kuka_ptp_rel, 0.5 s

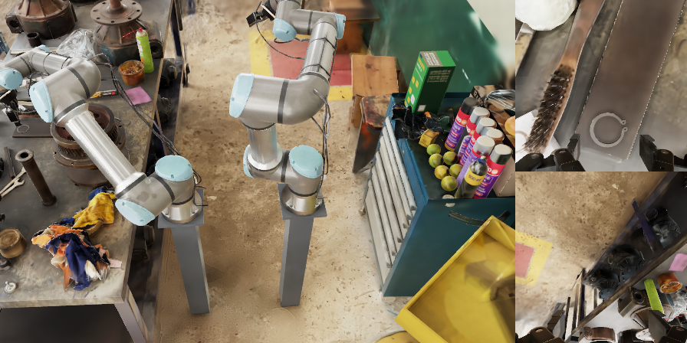R joints 72 -110 109 -123 -60 -35, 518 -108 435, 61 33 -72, -45 89 2, 88. L joints 136 -39 55 -106 -90 -59, 468 893 68, 0 0 -100, -97 -26 0, 66. Camera -1021 39 1317, 67 -6 -74, -9 -100 1

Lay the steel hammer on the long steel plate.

L: PTP_REL {A1 -0.45, A2 -2.20, A3 3.42, A4 1.05, A5 0.53, A6 -12.44}
L: GRIP(65.2)
